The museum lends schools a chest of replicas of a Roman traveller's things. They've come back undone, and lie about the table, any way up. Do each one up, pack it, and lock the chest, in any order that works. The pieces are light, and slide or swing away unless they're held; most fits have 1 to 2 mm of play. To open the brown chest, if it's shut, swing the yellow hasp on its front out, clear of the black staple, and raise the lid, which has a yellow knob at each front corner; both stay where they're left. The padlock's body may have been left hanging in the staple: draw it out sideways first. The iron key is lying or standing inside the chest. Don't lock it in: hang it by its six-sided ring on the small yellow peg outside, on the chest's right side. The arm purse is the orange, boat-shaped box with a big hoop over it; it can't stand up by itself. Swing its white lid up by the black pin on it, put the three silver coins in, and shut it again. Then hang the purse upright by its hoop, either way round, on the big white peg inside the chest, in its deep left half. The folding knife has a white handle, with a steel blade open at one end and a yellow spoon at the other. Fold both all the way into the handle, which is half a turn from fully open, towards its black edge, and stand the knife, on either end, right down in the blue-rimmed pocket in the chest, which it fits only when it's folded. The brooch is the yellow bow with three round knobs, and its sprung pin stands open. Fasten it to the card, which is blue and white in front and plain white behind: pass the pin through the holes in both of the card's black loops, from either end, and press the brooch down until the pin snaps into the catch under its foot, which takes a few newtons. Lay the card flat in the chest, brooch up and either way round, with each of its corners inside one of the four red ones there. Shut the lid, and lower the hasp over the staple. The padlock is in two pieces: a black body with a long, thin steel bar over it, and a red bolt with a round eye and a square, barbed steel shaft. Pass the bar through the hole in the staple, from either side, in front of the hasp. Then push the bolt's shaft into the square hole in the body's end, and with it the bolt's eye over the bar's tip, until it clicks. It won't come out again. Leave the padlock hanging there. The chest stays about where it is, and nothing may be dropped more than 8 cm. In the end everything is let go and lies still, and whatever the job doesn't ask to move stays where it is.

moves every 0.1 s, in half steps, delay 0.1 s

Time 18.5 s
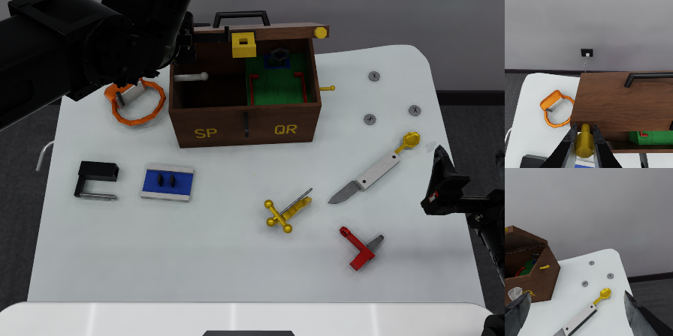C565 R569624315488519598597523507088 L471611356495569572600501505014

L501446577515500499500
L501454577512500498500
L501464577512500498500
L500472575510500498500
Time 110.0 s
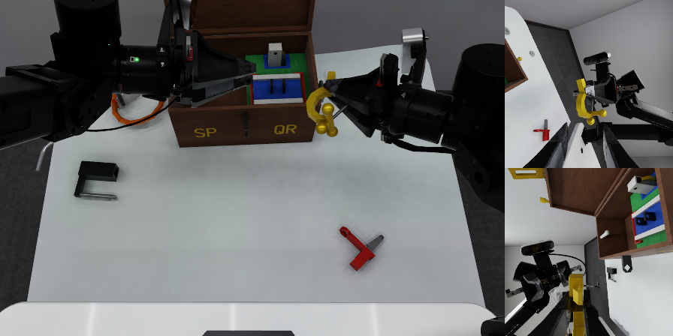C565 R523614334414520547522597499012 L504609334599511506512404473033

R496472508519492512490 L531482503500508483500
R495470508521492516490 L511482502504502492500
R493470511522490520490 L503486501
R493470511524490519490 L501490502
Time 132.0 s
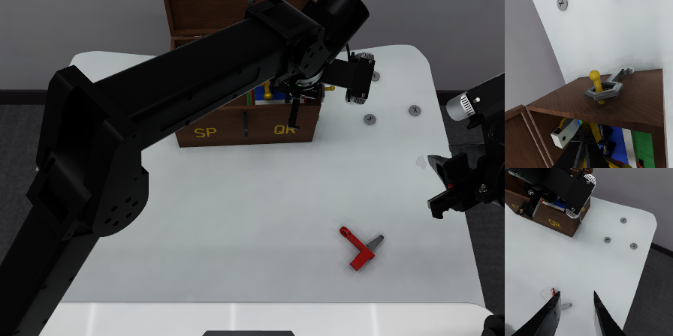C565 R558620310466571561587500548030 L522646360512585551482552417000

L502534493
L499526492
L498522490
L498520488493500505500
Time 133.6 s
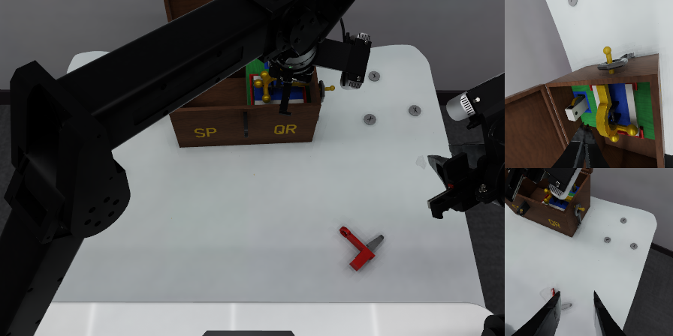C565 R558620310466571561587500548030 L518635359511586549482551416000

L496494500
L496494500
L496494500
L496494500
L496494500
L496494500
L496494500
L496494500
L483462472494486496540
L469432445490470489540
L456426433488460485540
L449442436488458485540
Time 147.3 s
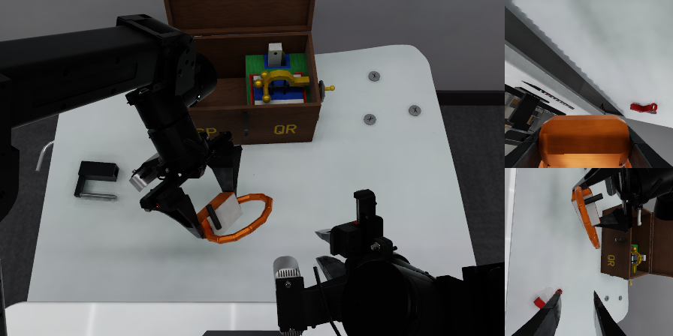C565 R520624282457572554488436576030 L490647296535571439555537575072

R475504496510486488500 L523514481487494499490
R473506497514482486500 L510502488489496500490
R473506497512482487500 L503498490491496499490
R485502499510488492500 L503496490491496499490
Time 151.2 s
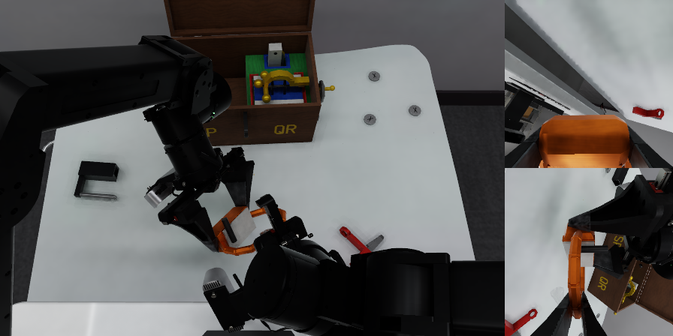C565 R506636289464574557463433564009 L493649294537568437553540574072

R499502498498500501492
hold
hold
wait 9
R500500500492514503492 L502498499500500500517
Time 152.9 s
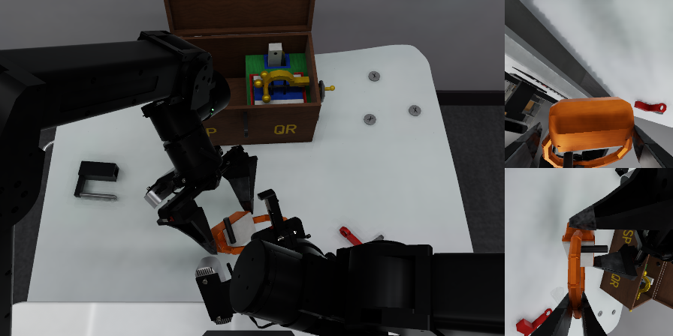C565 R505637289471580553477441577009 L493643296541565436552542575087

R500492513490528508492 L474492527514500503500
R495486515487534511492 L477496525523496500500
R494484517483542513492 L483498530537486495500
R496486518481544513492 L490506529542480493500
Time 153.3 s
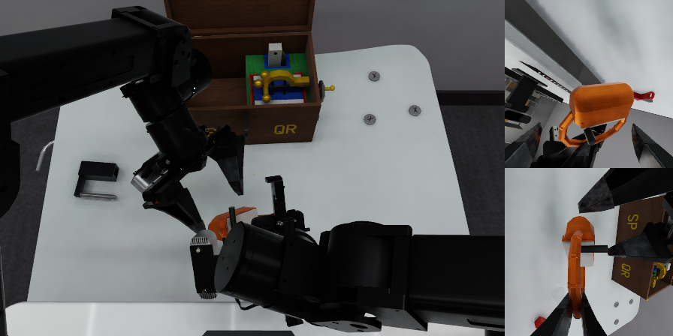C565 R505636290479584550494448585009 L489639299547567443548535580087

R498488518481542511492 L498514529544478492500
R496486518483542511492 L503514531543476490500
R496486518483542511492 L504514533543474490500
R498488518483542511492 L504512535545474490500
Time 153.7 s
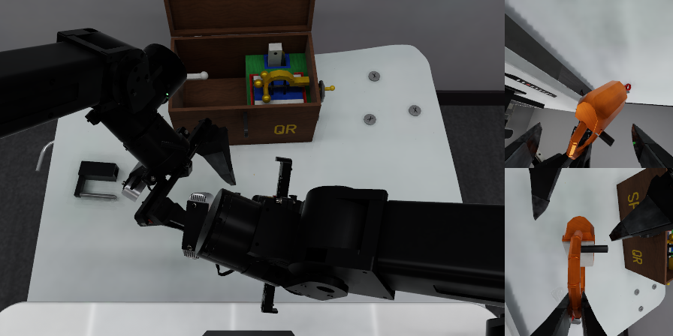C565 R505635293486589543519460590009 L489640299559572465537514592087

R498488518483542511492 L507510536546474492500
R497488516483542511492 L507510536546472492500
R496486518483542511492 L508508538546470492500
R498486518483542511492 L506506540548470491500
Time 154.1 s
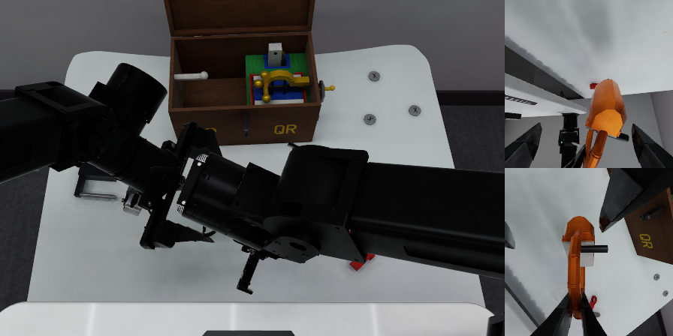C565 R504634296491594534543473586009 L490641299569572488523493597087

R498488518482542509492 L507502542548468491500
R498488518482542509492 L507502542547468489500
R499488520484542508492 L506498538534476494500
R499486520484542508492 L503492537525484497500
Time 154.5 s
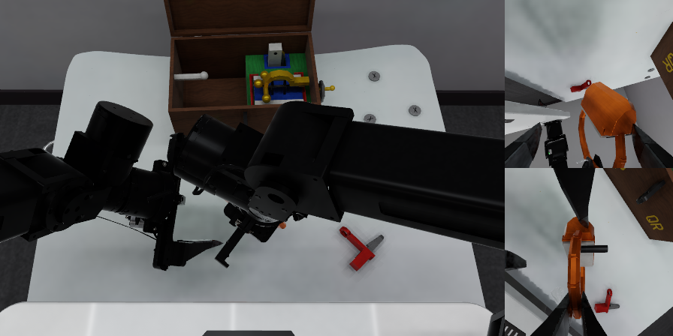C565 R503633298494597523564486575009 L491643301573568511509474596087

R497486516482540509492 L502490533517490500500
R499488515482540509492 L500494528513492501500
R497488516482542509492 L502496529525484497500
R496488512482542509492 L505496532537474491500
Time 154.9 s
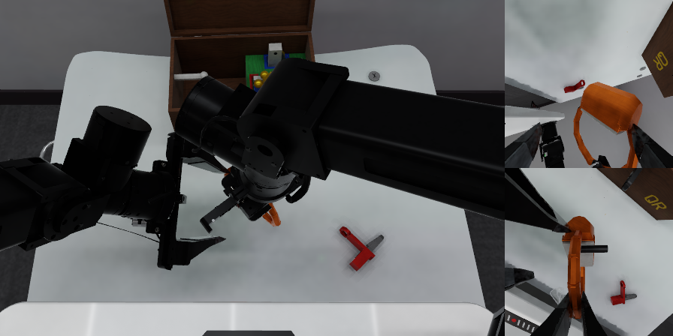C565 R502632301494599512581498558009 L491643302573566516506470595087

R498488511486538507492 L509496535541470489500
R498488511488534509492 L512492543540470487500
R497490510489528506492 L512486543538472488500
R496490506486530507492 L506482540529478491500
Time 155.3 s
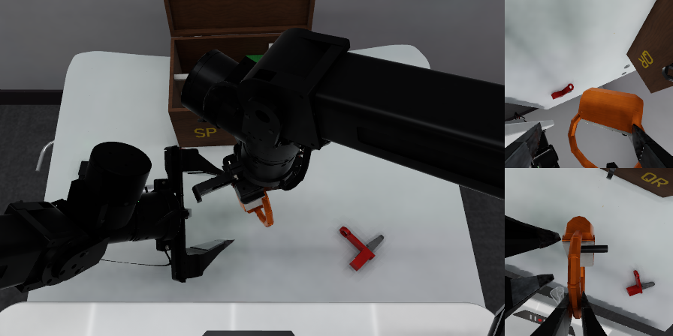C565 R502632303491600504592507540009 L493646302574558534494456590087

R498490505482536509492 L501476538521484494500
R499492503488526507492 L498480530516488496500
R498492501494512502492 L497484527514488497500
R497492499 L497484527514488497500
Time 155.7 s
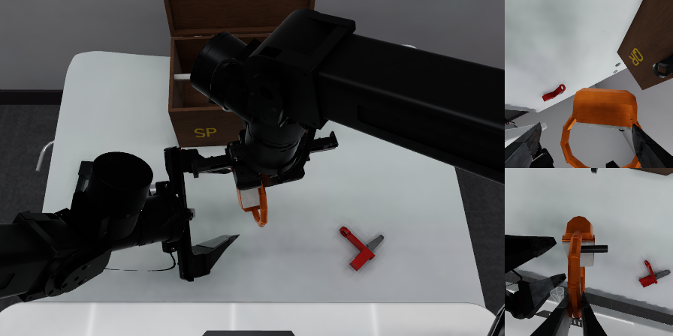C565 R502631304488599498596512525009 L493645304574556538491453588087

R498492501 L497484527513490500500
R500492500 L497484527513490500500
R498494501 L497484527513490500500
R498494501 L497484527515490499500
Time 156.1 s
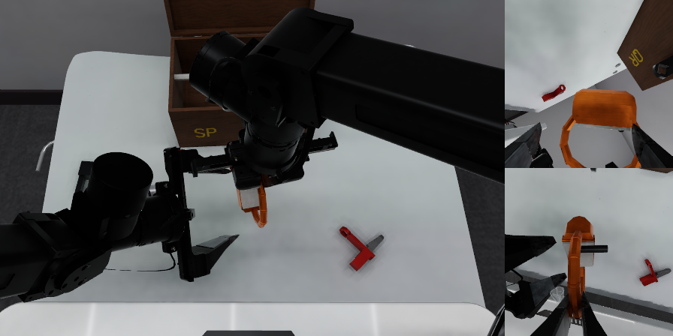C565 R502631304489599498596512525009 L493645304574556537491454588087

R498492501 L497484527515490499500
R498492501 L497482527514490497500
R498492501 L497482527515490499500
R498492501 L499482526515490499500
R498492501 L497484527515490499500
R500496500 L497484527515490499500
L497484527515490499500
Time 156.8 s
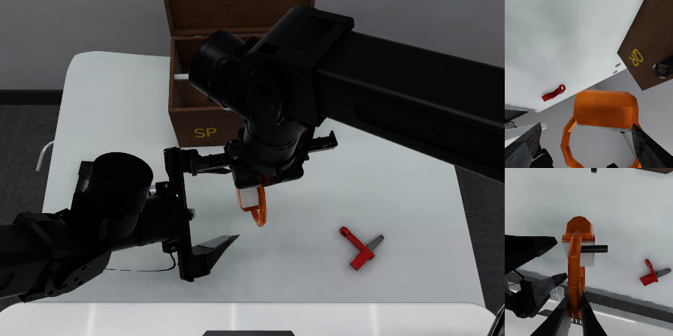C565 R502631304488599498596512524009 L493645304574556537491454588087

L497484527515490499500
L497484527514490497500
L499488520510492498500
L499492513506496500500
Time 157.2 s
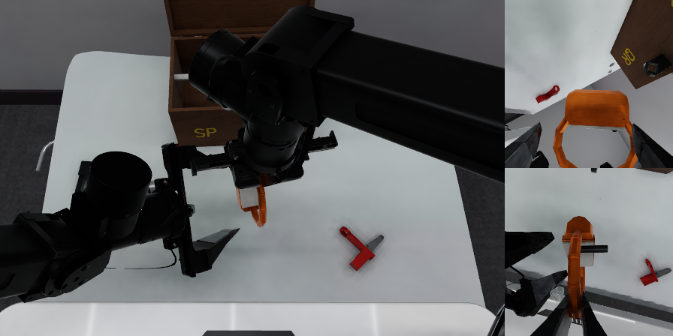C565 R501631304488599498596512524009 L493644306573554542488450586087

L498494511504496500500
L499494509504496500500
L499496509504496500500
L499496509504496500500
L499494509504496500500
L499494509
L499494509
L499494509
L499494509
L499494509504496499500
L499494509
L499492509506496498500
L499494509504496499500
L499494509
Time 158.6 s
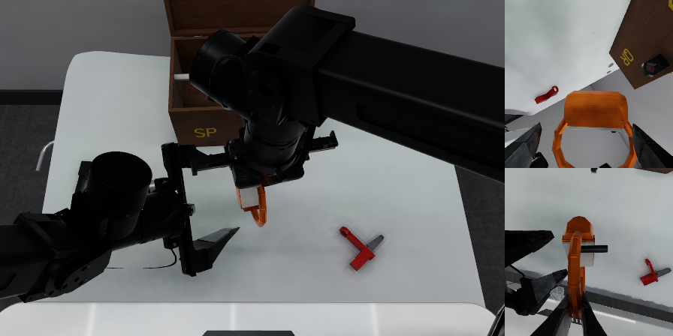C565 R502631304488599498596512524009 L493644306573554542488450586087

L499494509
L499494509
L499494509
L499494509
L499494509
L499494509
L500494506
L500496504
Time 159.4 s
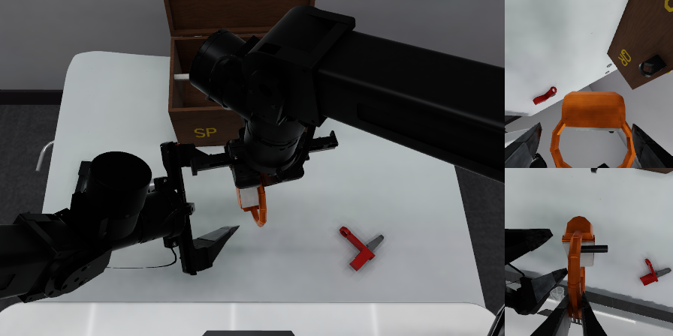C565 R502631304488599498596512524009 L493644306573554543487449585087

L500496504
L501496504
L501496504
L500498504
L501498502
hold
L510506511504498499500
L520512518504496499500
L523512521504494499500
L520506518503494497500
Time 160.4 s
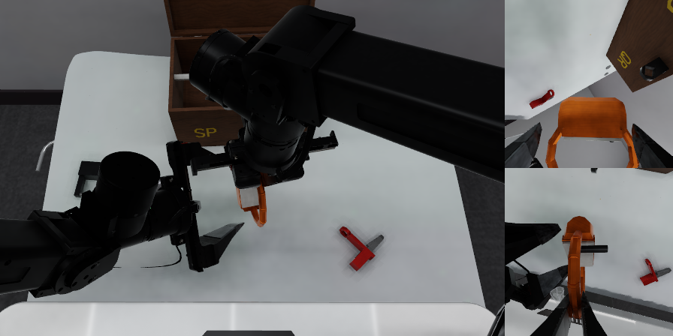C565 R502631304488599498596512524009 L496646309572553545485448584087

L511504513
L510502509
L512504508
L512506508
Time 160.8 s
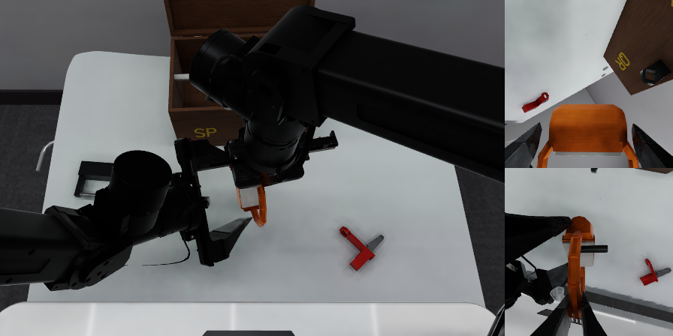C565 R502631304488599498596512524009 L498647311572552546484448584087

L512506510
L512506510
L509502507
L505500502502500499476
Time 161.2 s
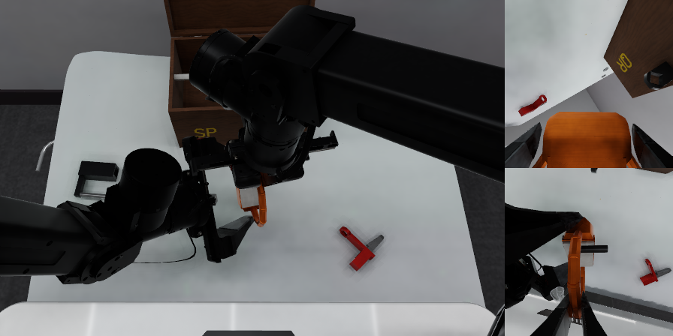C565 R502631304488599498596512524009 L500648312572552546484448584087

L503498501502500499476
L501500502502500499486
L501498502499498498491
L501498502499498498491
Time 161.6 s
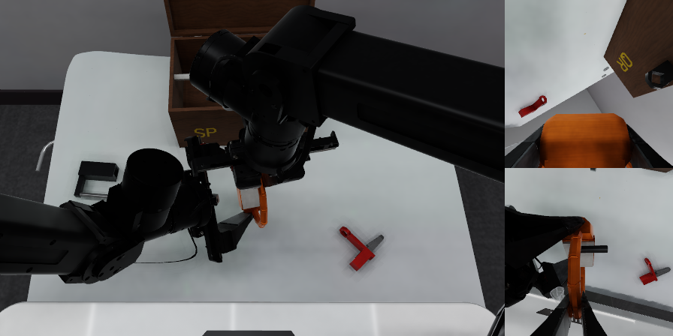C565 R502631304489599497596512524009 L500649312572552546484447583072

L501498502499498498492
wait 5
R498498501501500502520
R498500501501500502520
R499500498500500500515
R508504493 L502496499
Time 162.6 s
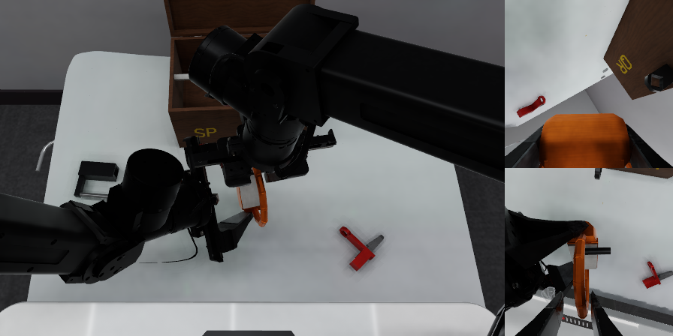C565 R500630305486599500596514524027 L500649312571552547482449584072

R510504492496498495500 L502496499
R510504492496498495500
R510506492498498494500
R512476493498498494500
R516446492496496495500
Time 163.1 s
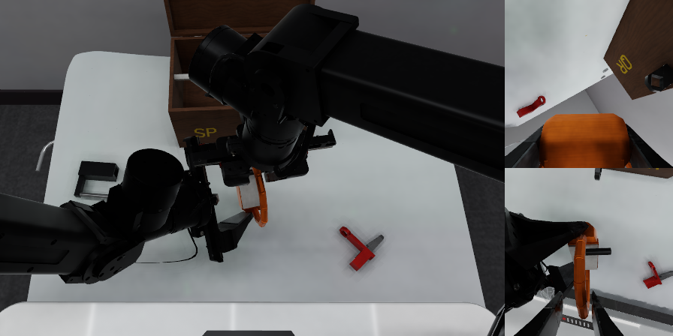C565 R500629305486599500596514523027 L500649312571552547483448584072

R521440492501492502495
R526454490503486508495
R527476492507480514500 L503484497492512495490
R524492495512476521500 L504468492482524492490
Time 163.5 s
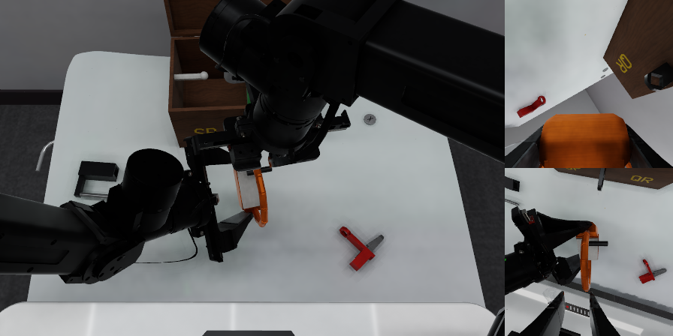C565 R503618305478597503594520528023 L500648312573552545484449585072

R523502500515474524500 L503466490475530490490
R522504502516474526500 L503476484471532491490
R525508504517474528500 L502486478467534493490
R524508502517472528500 L502484476469534490490
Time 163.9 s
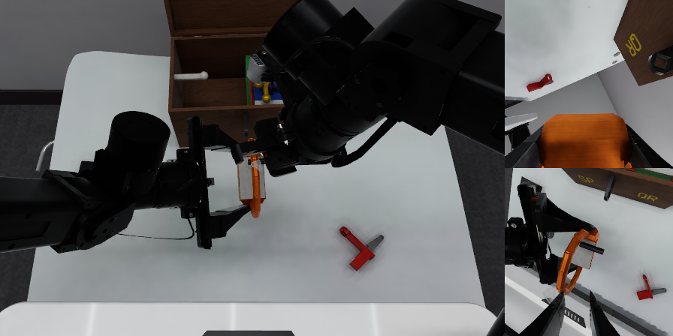C565 R508618305460591510585533542023 L501641312583551523497463593072

R522508502519472527500 L502482476469534490490
R520510501519472527500 L502484476467534491490
R522510501517472530500 L504484475466534489490
R520510501517472530500 L504486471466534489490
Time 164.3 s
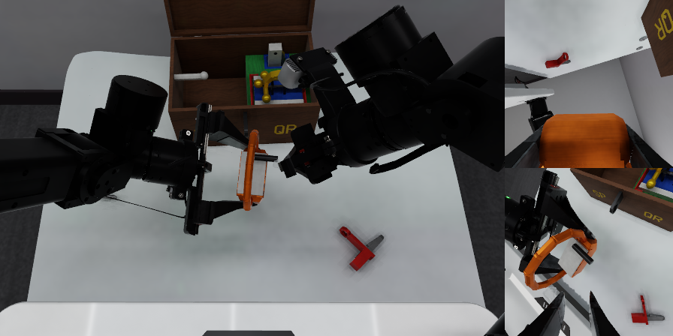C565 R513619307442580513571542557023 L502637310588547498513478597072

R517510500517472530500 L512492470466532489490
R515510499516474526500 L515494471468530488490
R509506497513478519500 L512498474476522492490
R504506494511478519500 L503496480483514494490
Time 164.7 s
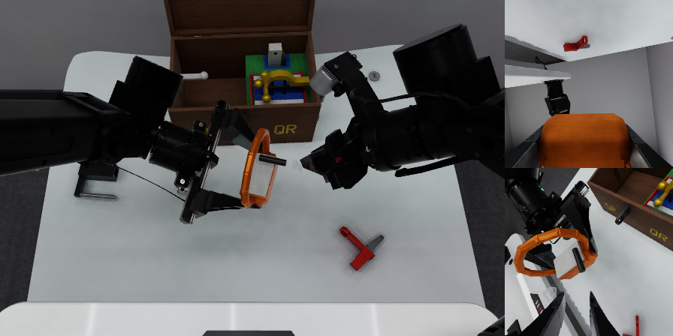C565 R517620308428568513556546569023 L505636307589540477528491596072

R506510493512478521500 L501494485488506496490
R506510493511480519500 L500494487490504497490
R496508495511480519500 L498496490490504497490
R490510495513478523500 L498494490490504497490
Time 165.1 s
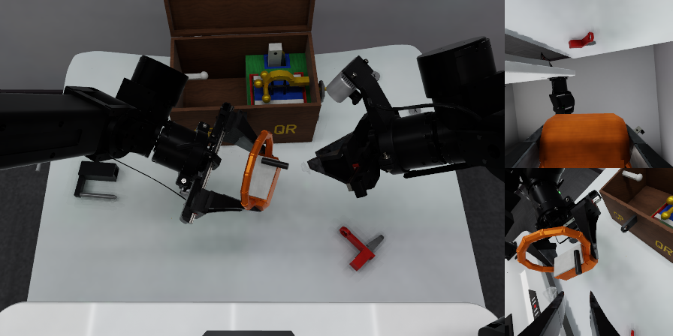C565 R519621308419558511543546578023 L505636307589539475530492595072

R490512495510482520500 L498494488490502497490
R493508494507488512500 L498496488490502497490
R495504493502492506500 L498496490490502497490
R497504492 L499492492492502496490
